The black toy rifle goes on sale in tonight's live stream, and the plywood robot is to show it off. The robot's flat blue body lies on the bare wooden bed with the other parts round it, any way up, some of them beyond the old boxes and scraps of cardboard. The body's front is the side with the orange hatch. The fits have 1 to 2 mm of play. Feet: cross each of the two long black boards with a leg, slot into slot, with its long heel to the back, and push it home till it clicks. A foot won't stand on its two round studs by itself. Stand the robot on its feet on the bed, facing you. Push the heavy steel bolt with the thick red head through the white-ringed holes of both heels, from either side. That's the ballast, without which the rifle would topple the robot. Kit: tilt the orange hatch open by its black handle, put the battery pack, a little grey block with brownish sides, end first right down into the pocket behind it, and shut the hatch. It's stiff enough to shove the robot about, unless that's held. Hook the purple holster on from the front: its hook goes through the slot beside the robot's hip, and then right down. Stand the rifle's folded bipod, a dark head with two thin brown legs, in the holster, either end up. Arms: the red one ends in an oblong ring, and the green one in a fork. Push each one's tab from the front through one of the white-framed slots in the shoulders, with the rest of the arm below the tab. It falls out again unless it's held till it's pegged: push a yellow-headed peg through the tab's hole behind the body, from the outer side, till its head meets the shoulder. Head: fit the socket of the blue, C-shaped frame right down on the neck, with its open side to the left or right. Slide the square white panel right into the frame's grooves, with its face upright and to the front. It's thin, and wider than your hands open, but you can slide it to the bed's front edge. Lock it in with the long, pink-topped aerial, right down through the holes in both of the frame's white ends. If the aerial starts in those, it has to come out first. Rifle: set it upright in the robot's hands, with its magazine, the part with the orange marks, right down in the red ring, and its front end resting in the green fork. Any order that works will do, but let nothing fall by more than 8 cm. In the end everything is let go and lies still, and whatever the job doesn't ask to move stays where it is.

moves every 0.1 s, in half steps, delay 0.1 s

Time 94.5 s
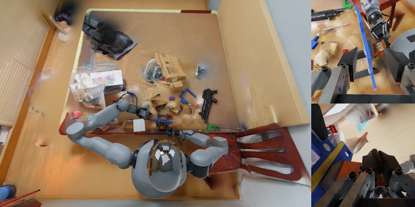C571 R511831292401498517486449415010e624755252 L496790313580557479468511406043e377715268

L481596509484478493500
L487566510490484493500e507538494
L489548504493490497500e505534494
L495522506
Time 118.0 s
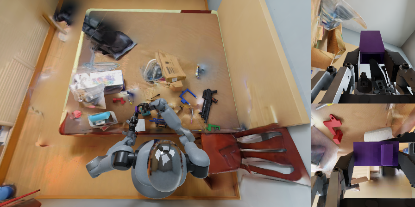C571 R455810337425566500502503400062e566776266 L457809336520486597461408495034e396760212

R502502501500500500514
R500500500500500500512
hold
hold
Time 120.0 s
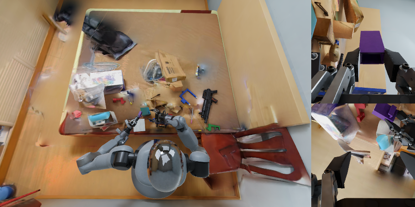C571 R487778317421551535490546412074e594777225 L465814323562496578491400502034e383745220

R592538405538512508500 L525538430503544543490
R594556406537512506500 L519536432506546540490
R586574411532510508500 L508528453512546536490
R580596418528508506500 L504518467518548532490
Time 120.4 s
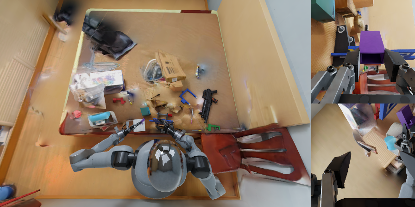C571 R505783300422529555479571433074e604758179 L469822308583516554522403496034e376735226

R572616431523508503500 L497514481524548530490
R563628438518508504500 L496512485525548528490
R552632451514508502500e506508511 L496508489525550527490e502506521
R545636459511506500500e518526534 L495506491526550525490e504510521
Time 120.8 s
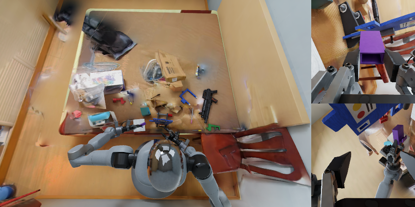C571 R518803288425514564472582450074e603746167 L469826302592530524537412469034e375732233

R532620464509502500500 L495502502529548524490
R526602470507502503500 L496502500529548524490
R520572480505502502500e514528537 L497502497527550523490
R515552487e530516540 L501500494528550521490
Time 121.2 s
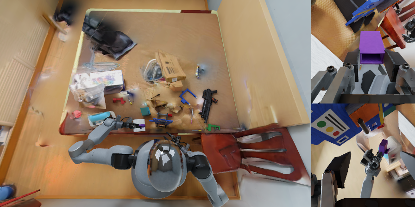C571 R524823282426507567470585458074e604752173 L467828300589546497535429439034e375733238

R504526491 L502500496528550521490
R500510496 L501502492527552523490
Re532498527 L504498495528550521490
Re540496533 L505498494528550521490e509516524
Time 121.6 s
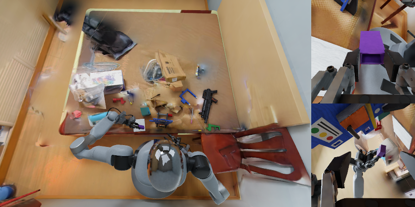C571 R526828280427507568470585458074e608753177 L465830298574564477519449416034e376735245

R495502496 L504500491527552523490e511518525
R495502498 L505498494528552521490
Re523498523 L504498495528552521490
Re529498528 L505500489528552521490
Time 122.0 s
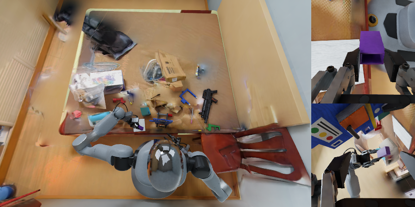C571 R526828280426507567470585458074e612752181 L463831297550581469492468406034e378737250

R497500497 L507498490528552521490
R497500497 L505498489527552523490
L505500489527554523490
Re517500521 L504500486525554522490
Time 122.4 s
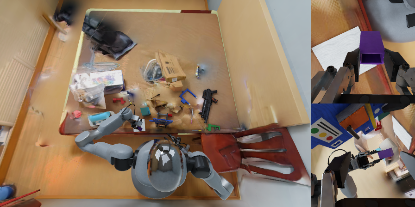C571 R525828280426507567470585458074e616752184 L461833296522594473461483409034e380738256

Re520498524 L501502487526554520490
L500502489526554520490e511496535
L493504486523554521490e509494535
L488506488523554521490
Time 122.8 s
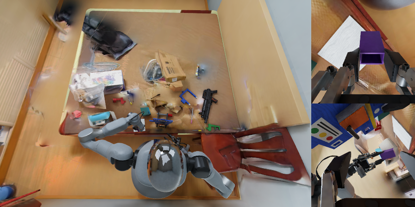C571 R526828280426507567470585458074e618751187 L459834295497599489432490428034e382739262

Re512500516 L468514492518556519490
Re513500519 L454520499512560516490
L459516532511560514490
L481510553512560508490
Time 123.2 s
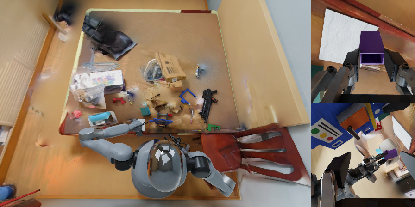C571 R526828280426507567470586458074e620751189 L451837296482598507409486461034e382737264

L527506573513560499490
L560506571511558496490e517504536
Re509500515 L603494548511548490490
Re511500516 L618484520510538487490
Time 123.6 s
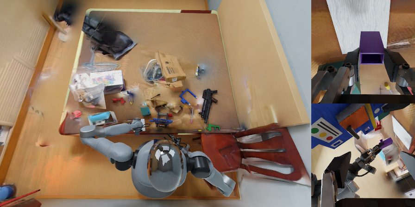C571 R526828280426507567470585458074e620751189 L459838309489597522401489501034e384737268

L630476479505524485490
L623468459504510486490
L606470459503504488490e548554519
L586474468502504490490e545546518
